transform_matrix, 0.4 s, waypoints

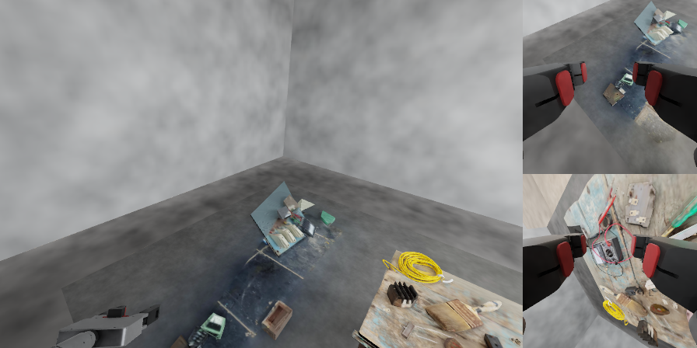R 362 -964 133, 36 -46 -81, -30 77 -57, 106. L 702 437 -8, 74 4 -67, 2 -100 -3, 106. Base. Camera 121 1 824, 92 -2 -40, 0 -100 3
right matrix: -0.883 -0.301 0.359 0.362 -0.449 0.766 -0.461 -0.964 -0.136 -0.568 -0.812 0.133; gripper: 0.106
left matrix: 0.674 0.024 0.738 0.702 -0.008 -0.999 0.039 0.437 0.738 -0.032 -0.674 -0.008; gripper: 0.106
base: 0.000 0.000 0.000

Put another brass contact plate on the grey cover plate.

right matrix: -0.884 -0.301 0.359 0.363 -0.448 0.765 -0.462 -0.961 -0.136 -0.569 -0.811 0.140
left matrix: 0.674 0.023 0.739 0.702 -0.009 -0.999 0.039 0.437 0.739 -0.032 -0.673 -0.008
